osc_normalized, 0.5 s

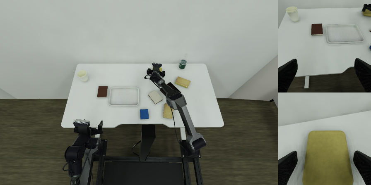R 625 -113 36, 73 -16 -66, -21 -98 0, 99. L 101 299 219, 82 -7 -57, -5 -100 4, 100. Camera -161 32 1033, 50 0 -87, 1 -100 1

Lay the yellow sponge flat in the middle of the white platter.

[0.029, -0.007, -0.070, 0.000, 0.000, 0.000, -1.00, 0.000, 0.000, 0.000, 0.000, 0.000, 0.000, -1.00]
